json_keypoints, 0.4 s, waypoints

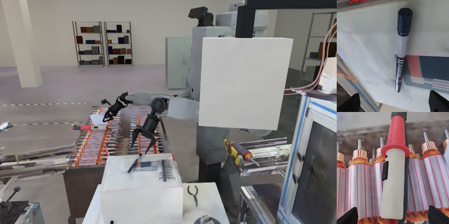R 687 -284 164, 69 -22 -69, -32 -95 -2, 67. L 589 365 254, 49 13 -86, -79 49 -38, 64. Camera 765 1237 747, -32 -88 -34, -94 34 0
{"right": {"points": [604.3, -257.8, 247.2, 700.6, -242.6, 164.9, 673.2, -325.1, 163.5]}, "left": {"points": [529.7, 349.2, 357.1, 556.0, 385.6, 238.1, 622.2, 344.5, 269.9]}}

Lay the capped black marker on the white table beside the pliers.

{"right": {"points": [604.7, -257.0, 247.5, 701.4, -241.5, 165.3, 673.6, -325.0, 164.0]}, "left": {"points": [531.4, 348.4, 356.5, 558.9, 383.8, 237.9, 623.4, 343.6, 269.3]}}
